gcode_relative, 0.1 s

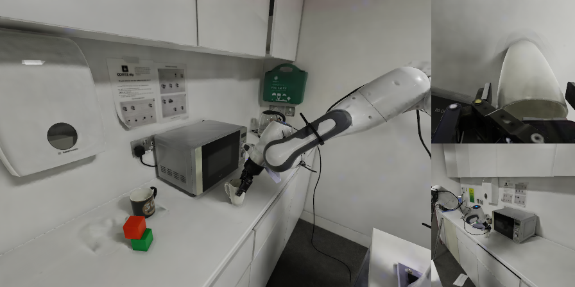R 661 109 73, 39 20 -90, -46 89 0, 87. Camera 301 697 549, 60 -72 -36, -77 -64 0

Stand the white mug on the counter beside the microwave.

G91 G1 X0.2 Y0.5 Z0.0 A0.0 B0.0 C0.0 S47.5
